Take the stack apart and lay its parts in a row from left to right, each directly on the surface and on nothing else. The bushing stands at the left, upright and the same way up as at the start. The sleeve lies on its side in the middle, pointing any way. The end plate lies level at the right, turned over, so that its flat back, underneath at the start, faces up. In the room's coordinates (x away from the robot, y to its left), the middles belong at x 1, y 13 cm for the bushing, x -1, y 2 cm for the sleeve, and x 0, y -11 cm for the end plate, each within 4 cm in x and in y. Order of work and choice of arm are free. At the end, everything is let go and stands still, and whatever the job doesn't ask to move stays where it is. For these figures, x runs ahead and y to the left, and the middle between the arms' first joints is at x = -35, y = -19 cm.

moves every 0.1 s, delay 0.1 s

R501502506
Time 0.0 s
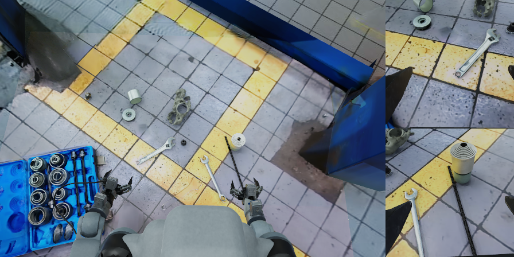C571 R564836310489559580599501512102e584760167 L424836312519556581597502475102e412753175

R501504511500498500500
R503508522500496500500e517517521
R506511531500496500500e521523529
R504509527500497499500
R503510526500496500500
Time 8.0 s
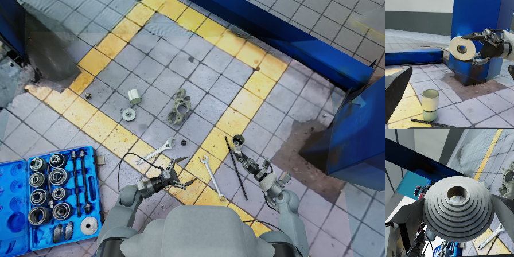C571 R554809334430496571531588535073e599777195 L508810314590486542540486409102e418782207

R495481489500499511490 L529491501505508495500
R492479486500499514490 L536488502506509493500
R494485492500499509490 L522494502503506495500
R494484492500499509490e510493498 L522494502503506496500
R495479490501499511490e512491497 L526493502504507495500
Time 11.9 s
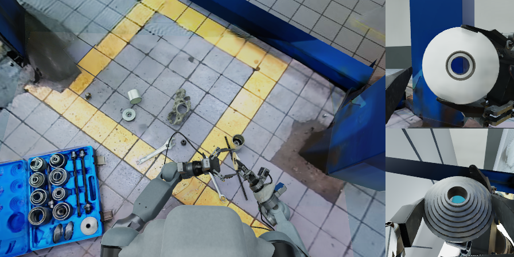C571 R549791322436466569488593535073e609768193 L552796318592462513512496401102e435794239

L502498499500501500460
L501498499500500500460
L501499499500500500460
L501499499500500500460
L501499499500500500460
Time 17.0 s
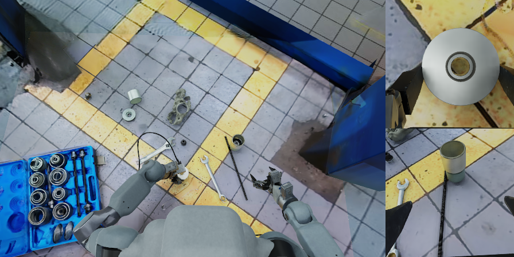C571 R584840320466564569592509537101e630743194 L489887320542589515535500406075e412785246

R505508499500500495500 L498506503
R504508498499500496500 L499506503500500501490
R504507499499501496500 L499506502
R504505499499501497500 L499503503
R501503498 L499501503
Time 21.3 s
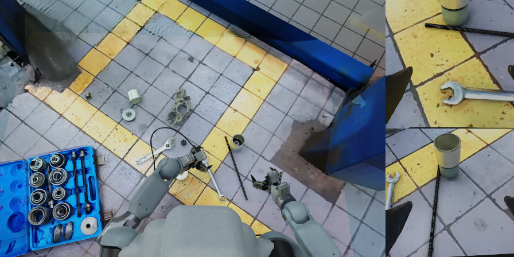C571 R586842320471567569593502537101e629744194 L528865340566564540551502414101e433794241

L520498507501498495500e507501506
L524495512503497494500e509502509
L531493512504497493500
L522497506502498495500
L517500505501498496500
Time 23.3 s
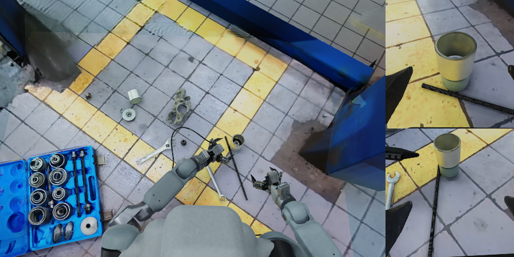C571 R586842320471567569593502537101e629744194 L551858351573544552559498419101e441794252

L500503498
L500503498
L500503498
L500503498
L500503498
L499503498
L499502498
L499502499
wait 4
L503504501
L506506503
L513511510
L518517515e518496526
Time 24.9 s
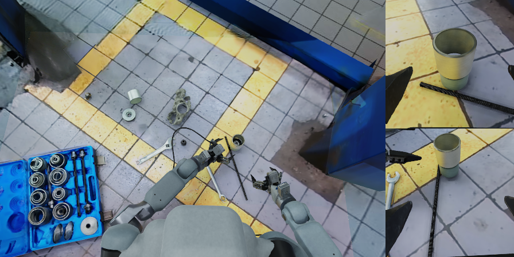C571 R586842320471567569593502537101e629744194 L554861352573544552559498419101e444794255

L521523517e522494532
L521526518
L513517511
L508513508
L510513509
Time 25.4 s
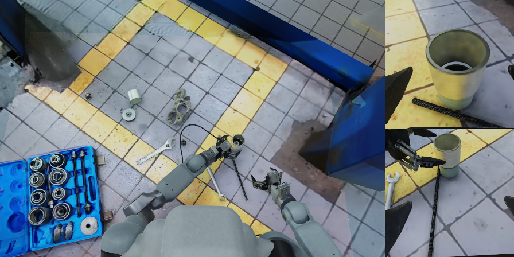C571 R586842320471567569593502537101e629744194 L562870359573545552559498420101e455791266

L513509508e513492520
L507508506e506492518
L503506504
L504503503
L503500501
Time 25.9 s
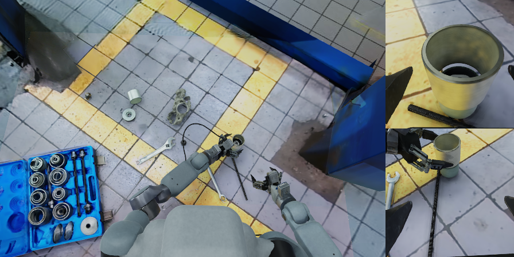C571 R586842320471567569593502537101e629744194 L566873361573545552559497420101e459789272

hold
L501499500500500500460
L501499501500500500460
L501499501500500500460
L501498500500500500460
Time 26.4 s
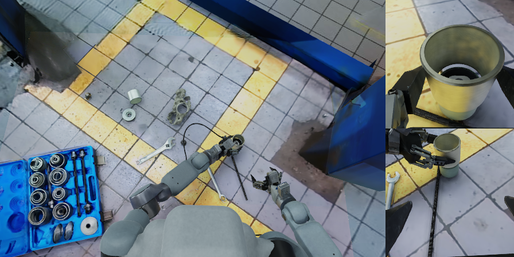C571 R586842320471567569593502537101e629744194 L566873362572545552559498419069e459788273

L501498500500500500460
L501498500500500500460
L501498500500500500460
L501498500
L502498500
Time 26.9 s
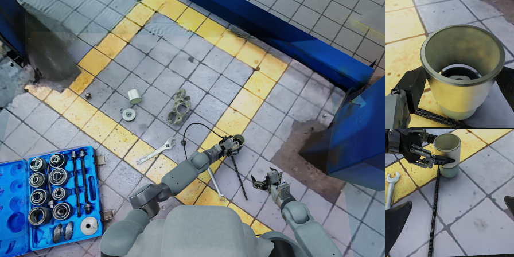C571 R586842320471567569593502537101e629744194 L566873362572546552559498419069e458788273

L502492500
L502486500
L503473501e481498503
L506461501e477497505
L508469502503502498490
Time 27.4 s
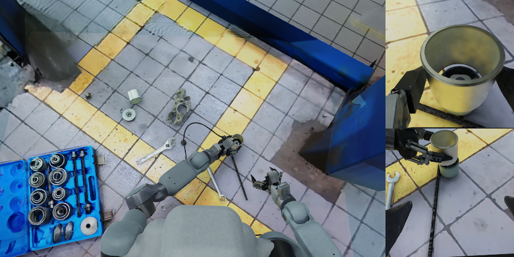C571 R586842320471567569593502537101e629744194 L564868361571548552560498420069e454789273

L510480502502502497490
L505492500
L503494501
L504494502
L504493502
L504493502
L504493502
L504493502
L504493502
L504494502
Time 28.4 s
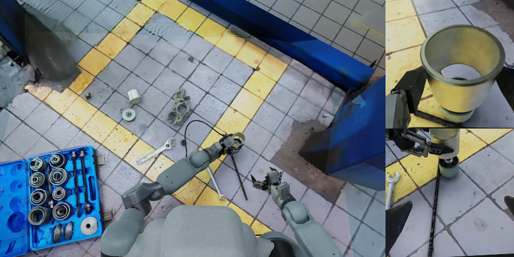C571 R586842320471567569593502537101e629744194 L566864361572546551559498419069e451788274

L503496501
L502497501
L501498501
L501498500
hold
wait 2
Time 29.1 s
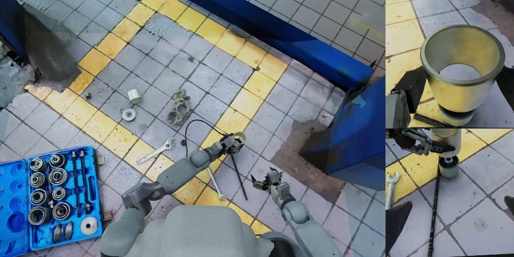C571 R586842320471567569593502537101e629744194 L567863362573545551559498419069e450788275

hold
L496500499501501502490
L492500497501502504490
L481502492501505508490
L473500489502508511490
L468498488503509512490
L470497486503510512490
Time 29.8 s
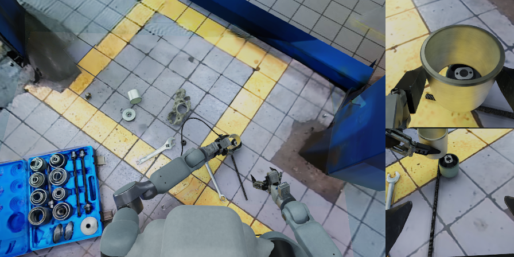C571 R586842320471567569593502537101e629744194 L554864358570555546550508414069e440786276

L479497488502508510490e473488510
L477497489503508510490e474486511
L472498487503510512490
L474500490502508510490
L475499491502507510490
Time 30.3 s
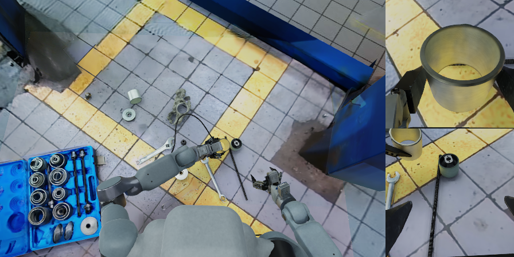C571 R586842320471567569593502537101e629745194 L540864353564566538534520408069e426779280

L471499487502509512490
L473500490502507510490
R499502503500500500490 L475499491503507510490
R498504505500499500490 L471500487502509513490
R498505505500499500493 L473500490502508511490
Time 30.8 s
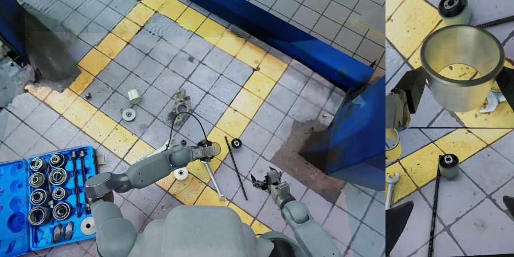C571 R586843321471566569593502537093e629746195 L526863347555577532516528405069e416772283

R495510510 L474499492503508510490
R492515516 L469501487502509512490
R493513515 L472501490502507511490
R492516518500499500500 L473499492502507511490
R489520522499498500500 L469500488502509512490e487487502
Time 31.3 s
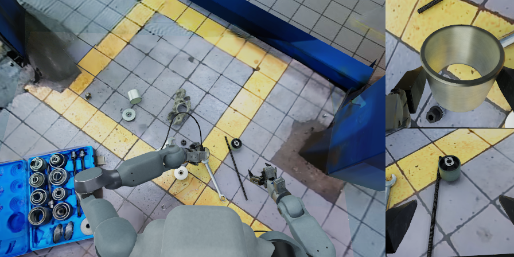C571 R582849328470567568592502538092e626755201 L512862343544585528496533406069e409764286

R491517520 L471501492502507510490e488489500
R491517521500499499500 L472501490502506510490
R489522523500498499500 L468500489503508513490
R490518519 L471501491502507511490
R493518519 L473500491502507510490
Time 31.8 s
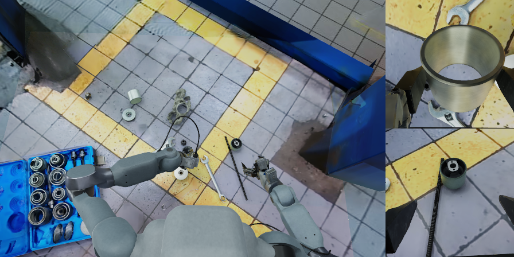C571 R577858339469567568591501541092e621766210 L498862338531592526477534409069e404757288

R490521522499498500500 L467500489503508512490
R491518520 L471501491502507511490
R495516518 L472501490502507511490
R492517517 L467500491503508513490e492493497
R493514515499499500500 L470501491502507511490e492496494
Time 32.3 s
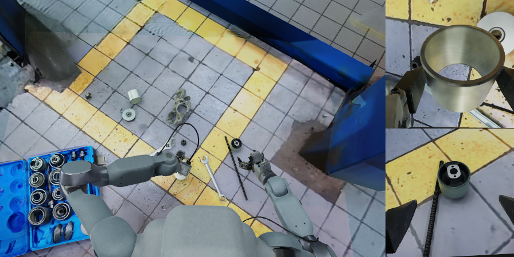C571 R573867349468567566591502542092e616774219 L483861333515595527456531416069e400751290

R496509510 L472501489501506510490
R499507507 L467501487502508512490
R497505504 L471502491502506510490
R499503502 L473507491502507511490e498502496
L469511491503509514490e500506496
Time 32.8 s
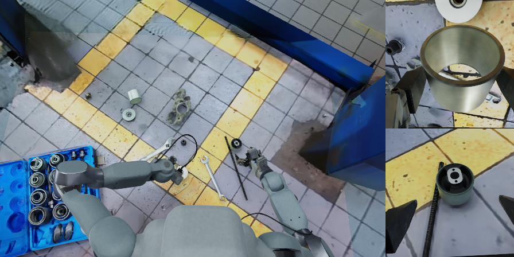C571 R571870352467568566590502543092e613777223 L470862329502595530440525424069e398748290

L477511489501506510490
L481518491501506510490
L479525495503508513490
L479522495502506511490e507519492
L479524495502506511490e506523486
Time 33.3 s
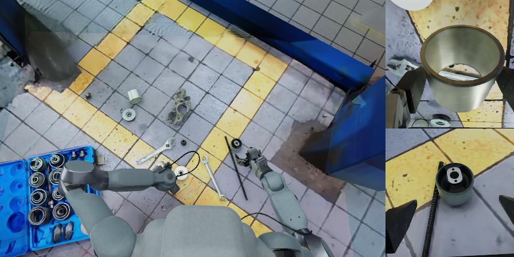C571 R571870352467568566590502543092e613777224 L461870325488593534425514435069e402753290

L479530493502506512490
L484524493501504509490
L486519496501503507490e505517488
L487519500502503507490e504520483
L490519495500501504490
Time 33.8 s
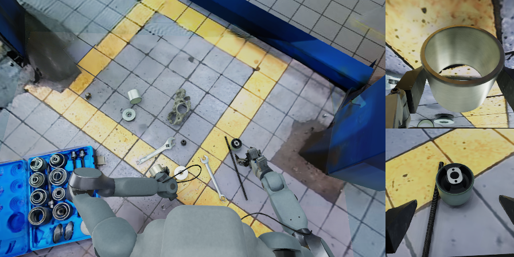C571 R571870352467568566590502543092e613777224 L456880324478590539418505443069e405761286

L493513497
L495507503
L496505502e498511483
L496502501501499501523e496512480
L494502498500498501523
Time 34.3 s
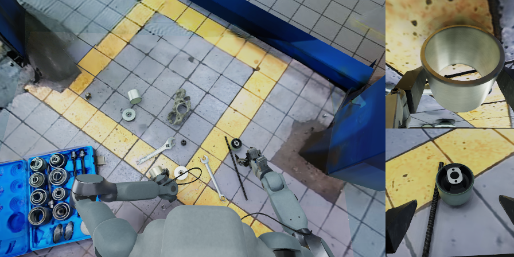C571 R571870352467568566590502543092e613777224 L456883323477589539418504443070e405766281

L495493499500499500520
L495485499500499501506
L496478500e488498488
L499477501e488499485
L497482496
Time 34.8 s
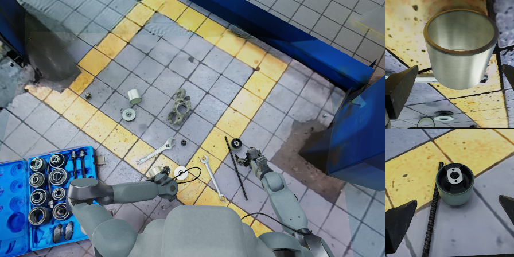C571 R571870352467568566590502543092e613777224 L455875324476589539418503443091e402766278

L499486498
L498491500
L498492501e495501491
L497492500e495502489
L497494497
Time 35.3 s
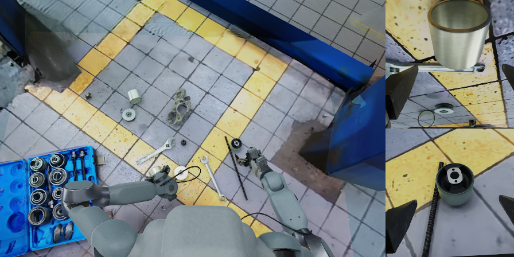C571 R571870352467568566590502543092e613777224 L455869324477589539418503443091e399765275

L496495498
L496495499
L496494500
L497495501e497502492
L497498501e498503492
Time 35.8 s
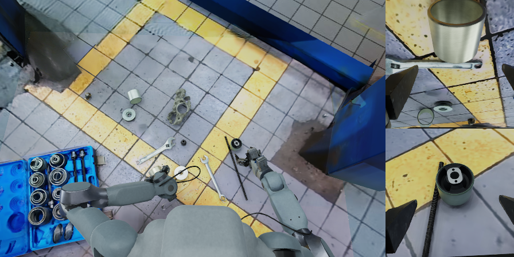C571 R571870352467568566590502543092e613777224 L455866324477589539418503443091e398764274

L497501497
L496502497
L496502498
L496502498
L496502499
L496502499
L496502499
L496502499
R498503503 L496501499
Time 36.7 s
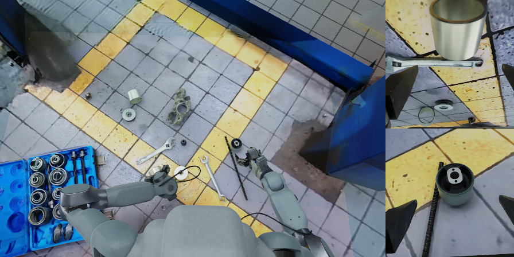C571 R571870352467568566590502543092e612778225 L455866323477589538418503443091e398765272

R497507506 L498501500
R493516514
R492524520
R490527522
R492528521
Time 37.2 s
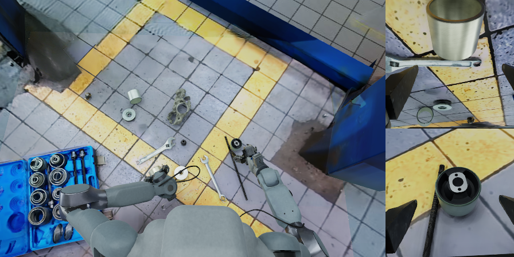C571 R567878360467567566590502544092e607782231 L454866323476589538418503442091e398765272

R495521516
R498515511
R501509506
R500505503
R501502501500500500460
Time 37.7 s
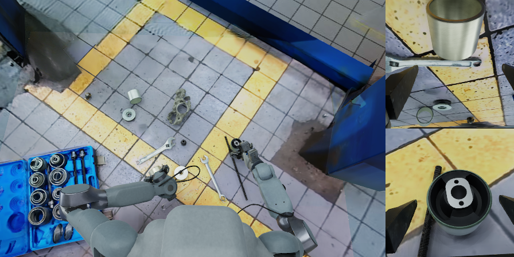C571 R565885365467568566590502543092e602785239 L455866323476589538418503442091e398765272

R500500500500500500460
R500500500500500500460
R500500500500500500460
R500500500500500500460
R500500500500500500460
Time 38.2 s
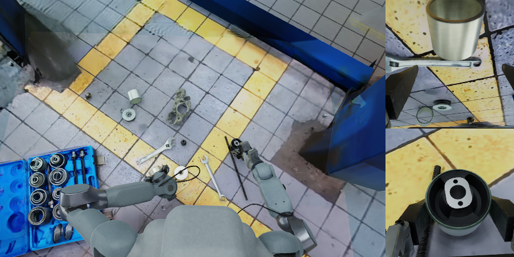C571 R565885365467568566590502543062e602785239 L455866323476589538418503442091e398765272

R500500500500500500460
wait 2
R500493500
R500486500
R501472501
R501459505
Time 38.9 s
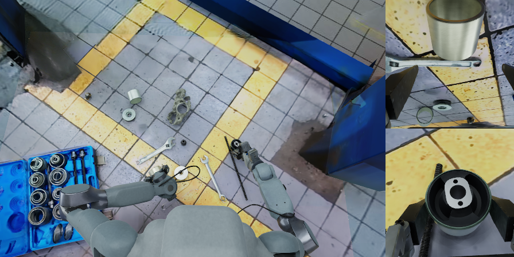C571 R565882364467569564590503543062e603785238 L455866323476589538418503442091e398765272

R499469506
R498484506
R499496502
R501497502
R501497502
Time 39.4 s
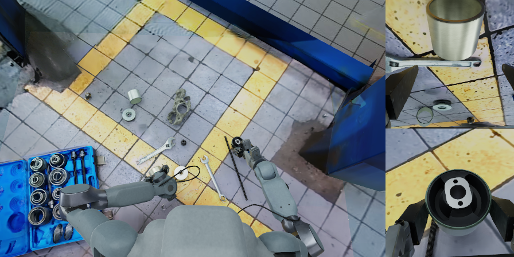C571 R565875365467568565590502543062e606783235 L455866323476589538418503442091e398765272

R501497502
R501497502
R501496502
R501496502
R501497503
R501497503
R501497503
R501496503
R501496503
R501497503
R501497503
R501496503
R501496503
R501497503
R501497503
R501496503
R501496503
R501497503
R501497503
R501496503
R495497501501499500490
R489497500501497500490
R475497496501494500490
R465495495501492501490
R468494496501493501490
R470495496501493500490 Le499503493
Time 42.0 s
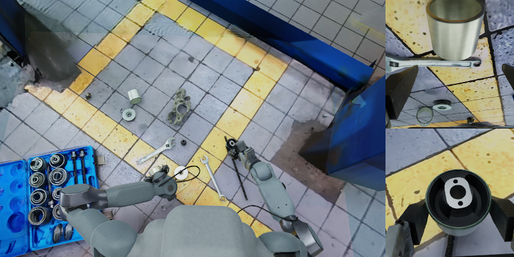C571 R554875362461568562586502552062e605784236 L455866323476589538418503442091e398765272

R467497495501493500490 Le499503492
R460496493500492501490
R472496496500494501490
R474495497501494501490
R469496495501493500490
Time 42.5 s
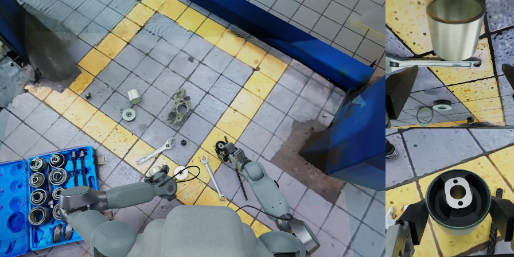C571 R541875358455569557579502561062e603785238 L455867323476589538418503442091e398766270

R460496492501491501490
R471496496501494501490
R473496497501494501490
R468496495501493500490 Le499502494
R461497492500491501490 Le499503493
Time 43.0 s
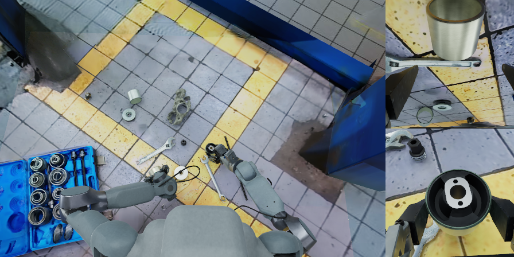C571 R525875354447568551571502571062e600786241 L455866323476589539418503443091e398766270

R473497495500494501490
R475498497501495500490
R470501494501494500490
R461501491500492501490
R476500496500495500490
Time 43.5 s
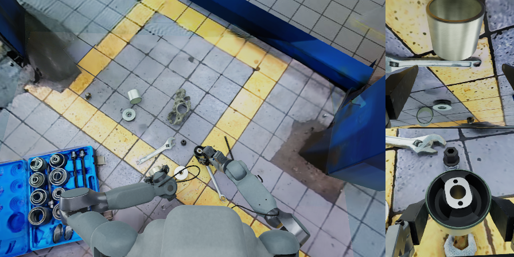C571 R509876350441568543561502579062e596788245 L455866323476589538418503442091e398767269

R479505498501496500490
R474512496501496500490
R474510494500496501490
R484511497
R492515501
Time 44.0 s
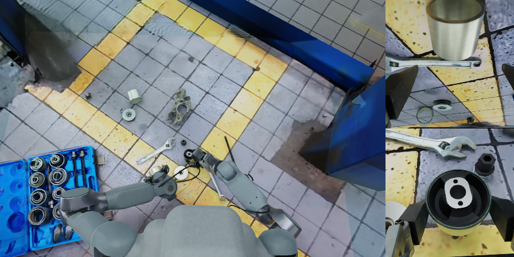C571 R499881348438568540556502583062e590790248 L455866323476589538418503442091e398767269

R493514500
R497509500
R500503503 Le499502494
R499501503 Le499502494
R499500501500500500530 L503500500499501499500
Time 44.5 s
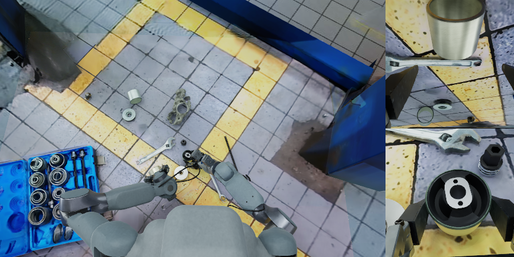C571 R497885348438568540556502583062e587790249 L455866323476589538418503442091e399768269

R500500500500500500530 L506500503
R505494497500500500527 L518498510497504498500
R509487494500500500510 L529498516494507497500
R508491495 L519496515497504498500
R508487494 L518497515498503498500
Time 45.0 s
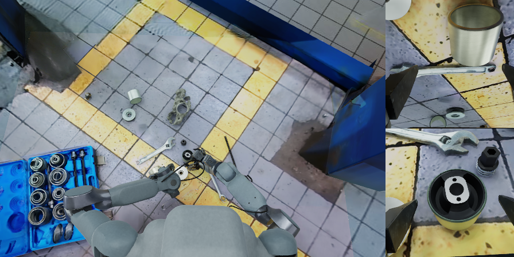C571 R499882347438567540556502583091e591789247 L463866327482592534414502448091e402769272

R513482490 L526499514495506497500
R518478488 L533496521494507496500
R510484492 L519497516497504498500
R511483490 L520497516497505498500
R518479486 L527499515494507498500e517496524
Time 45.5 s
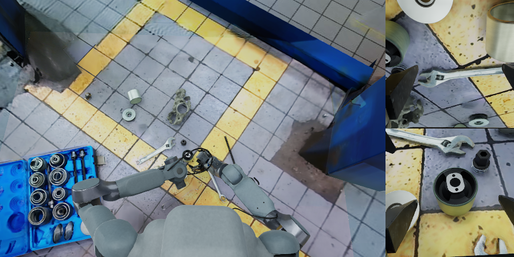C571 R505873342438567540556502583091e599787241 L475867332489596526409501458091e409770279

R523476484 L533496522495507497500e521495528
R513482490500500499500 L519497517497505499500
R513482489 L517499513497504499500
R519479485 L523499513495505498500
R526477483499501499500 L529497517495506497500
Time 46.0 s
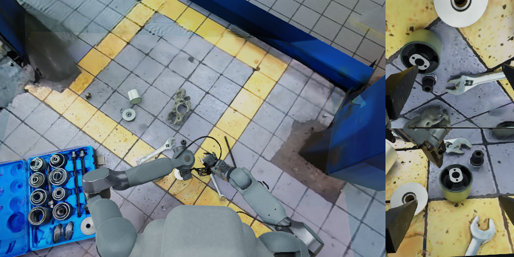C571 R515863335439568540556502583091e609781234 L490866339495598518405501468091e417769288

R515483488 L517497515497504498500e513492518
R514483489 L510499510498502499500e508491515
R520480485e524479489 L509499509498503500500
R526478483e528474487 L513499508498503499500
R515483489 L508499507499502499500
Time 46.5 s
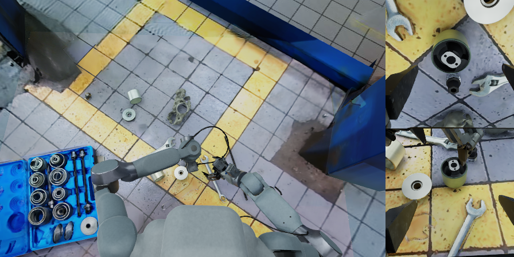C571 R525853328439569540557502582091e620772227 L498865344499599513403502474091e424767294

R514483488 L502499504
R520479485499501499500 L501499503
R525477483 L502499502e500492508
R514483489 L502499502e500491509
R515484489 L499499503
